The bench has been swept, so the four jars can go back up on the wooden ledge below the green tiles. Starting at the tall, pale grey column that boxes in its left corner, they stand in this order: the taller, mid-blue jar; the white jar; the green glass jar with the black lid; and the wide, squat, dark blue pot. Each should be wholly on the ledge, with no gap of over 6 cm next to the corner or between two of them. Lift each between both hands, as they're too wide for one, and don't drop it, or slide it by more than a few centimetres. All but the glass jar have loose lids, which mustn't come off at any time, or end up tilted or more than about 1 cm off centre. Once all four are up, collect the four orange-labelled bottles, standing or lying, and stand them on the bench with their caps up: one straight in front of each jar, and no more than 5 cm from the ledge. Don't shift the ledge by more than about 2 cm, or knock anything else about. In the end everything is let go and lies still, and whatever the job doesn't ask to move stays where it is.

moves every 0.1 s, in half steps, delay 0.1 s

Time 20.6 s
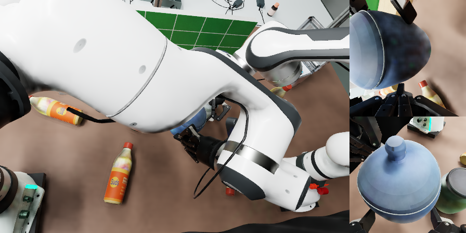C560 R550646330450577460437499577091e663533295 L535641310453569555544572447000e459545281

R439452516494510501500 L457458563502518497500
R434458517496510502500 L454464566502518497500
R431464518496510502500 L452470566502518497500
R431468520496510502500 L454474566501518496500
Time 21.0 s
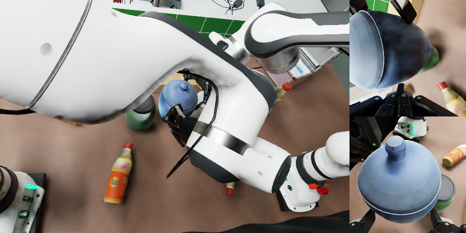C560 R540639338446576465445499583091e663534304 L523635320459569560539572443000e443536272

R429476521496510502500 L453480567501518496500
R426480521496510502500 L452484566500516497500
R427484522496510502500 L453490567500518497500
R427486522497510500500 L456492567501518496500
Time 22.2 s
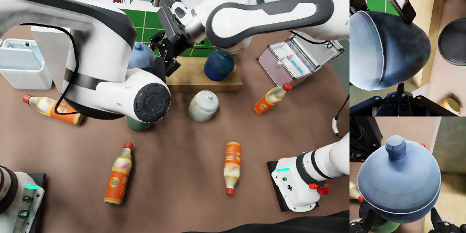C560 R508642366438576480469499595091e649550336 L486639353476570568522572434000e417533248

R432522526499510502500 L471522564502520497500
R433524524499510502500 L472524562502520497500
R435530526498510503500 L476528560502516497500
R438534528498510503500 L481532561501514496500
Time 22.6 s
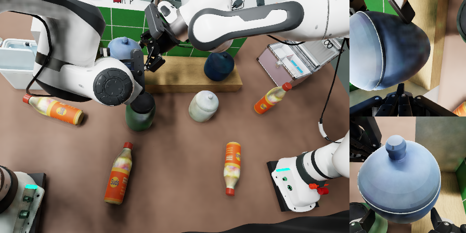C560 R497651376437576486479500598091e639561342 L474647365483570569515571432000e419532253

R442538526499506502500 L486538557502514497500
R445536526500504503500 L490538555504512495500
R448540525 L494540554504510495500
R451544525500502503500 L497542553502508497500
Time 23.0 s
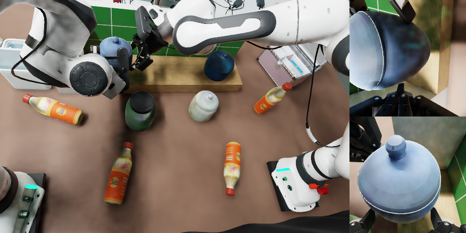C560 R490660383436576488482500598091e632571345 L467656373487570570513572431000e423532263

R456540521 L503540548502506497500
R459534517 L506536542502504497500
R467522507 L514522531502506497500
R470514502 L516512528502506497500
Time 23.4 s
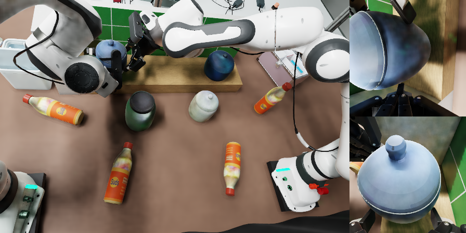C560 R486671390436576489483500599091e626581347 L462667380487570570512571431000e425532276

R475504496 L521504521502504497500
R478500493 L524502518502504497500
R480500493 L527502518504504498500
R479500491 L527502518504506498500
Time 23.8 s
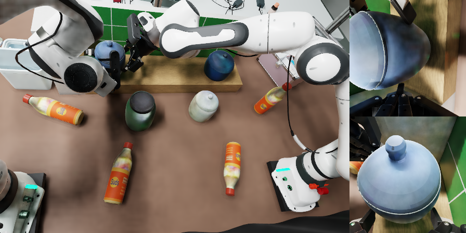C560 R485673391437577489483500599091e625585348 L461669381487570570512571431000e426533280

R483500489 L525502514502506497500
R486502489 L523502510502504497500
R487502487 L524502508
R487500487 L524500508
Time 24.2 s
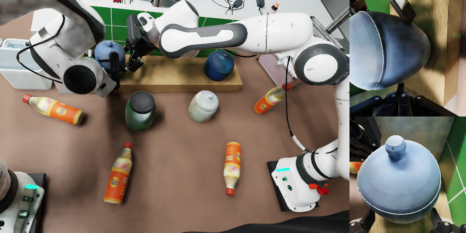C560 R485674392436576489483500599091e625586348 L461670382487570570512572431000e426533282

R487500487 L524496508
R487500487 L524496508
R487500487 L524496508
R487500487 L524496508
R487500487 L524496508
R487500487 L524496508
R487500487 L524496508
R487500487 L524496508
R487500487 L524496508
R487500487 L524496508
R487500487 L524496508
R493502490 L516498505
R499504494 L510500503
R510504497 L501498496
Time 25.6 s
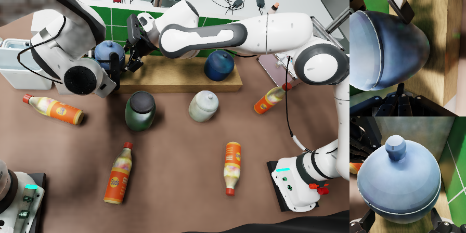C560 R485674392436576489483499599091e626585349 L461671381488570571512572431000e426533282

R520504500 L492498491
R523490500 L492486484
R519472502 L500478480
R542452492 L528458461
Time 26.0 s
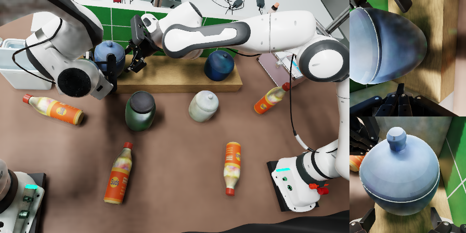C560 R488672392435576489483499599090e630580350 L461669379489570571512572431000e425533276

R571446486 L544446446
R609454480500500497500 L575440439500506500500
R624466474499498494500 L594446443499508502500
R626486468502498491500 L610464456496510502500
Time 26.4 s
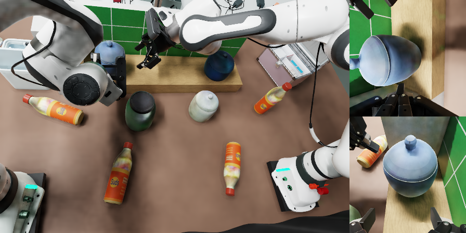C560 R507663389437577489482500598090e641565348 L475658367493570571510571431000e424532263

R624490467502500491500 L614472467495510504500
R622494465502500491500 L619478476496512502500
R625496465502500491500 L622484483496512502500
R626496468503500490500 L625490485496512502500
